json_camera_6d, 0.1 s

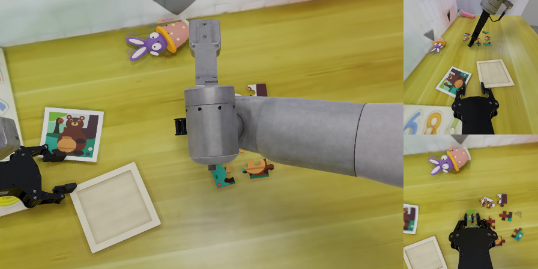R 3 -16 960, -4 -2 100, 100 -8 3, 27. L -213 58 923, 76 -6 65, 38 85 -37, 46. Camera 886, 0 -41 -91
{"right": {"position": [0.003, -0.016, 0.960], "rotation": [-0.078, -0.997, -0.023, 0.996, -0.079, 0.034], "gripper": 0.027}, "left": {"position": [-0.213, 0.058, 0.923], "rotation": [0.527, -0.524, -0.669, 0.379, 0.850, -0.367], "gripper": 0.046}}

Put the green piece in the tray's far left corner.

{"right": {"position": [0.001, -0.018, 0.952], "rotation": [-0.079, -0.997, -0.016, 0.996, -0.080, 0.035], "gripper": 0.022}, "left": {"position": [-0.213, 0.058, 0.922], "rotation": [0.527, -0.523, -0.670, 0.378, 0.850, -0.366], "gripper": 0.045}}
